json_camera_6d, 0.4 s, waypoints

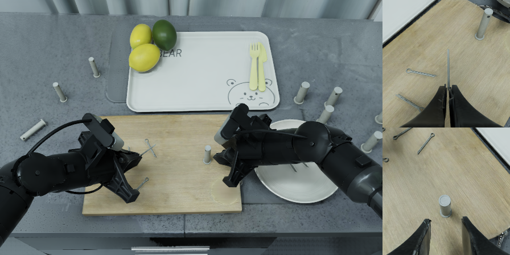R 64 48 685, -58 12 81, 48 -75 45, 27. L -108 60 653, 55 -4 83, 66 64 -40, 2. Camera 705, -1 -51 -86
{"right": {"position": [0.064, 0.048, 0.685], "rotation": [-0.660, -0.651, -0.375, 0.482, -0.750, 0.453], "gripper": 0.027}, "left": {"position": [-0.108, 0.060, 0.653], "rotation": [0.517, -0.768, -0.378, 0.655, 0.639, -0.402], "gripper": 0.002}}

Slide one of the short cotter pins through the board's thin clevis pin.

{"right": {"position": [0.070, 0.061, 0.695], "rotation": [-0.567, -0.616, -0.547, 0.380, -0.785, 0.489], "gripper": 0.026}, "left": {"position": [-0.043, 0.075, 0.676], "rotation": [0.553, -0.732, -0.397, 0.610, 0.681, -0.406], "gripper": 0.000}}
